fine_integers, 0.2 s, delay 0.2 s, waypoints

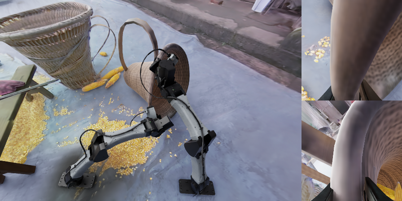R 523 -86 505, 99 16 1, 12 -73 -68, 28. L 362 -72 196, 86 13 -50, 29 -92 27, 22. Camera -86 -66 900, 63 1 -77, 5 -100 2
52253,-8605,50541,-17787,5348,-16916,2784,36178,-7220,19550,25763,6103,15293,2167

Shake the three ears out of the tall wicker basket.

51401,-10904,52705,-17189,5913,-17546,0,36463,-6732,18922,26004,5984,15604,0
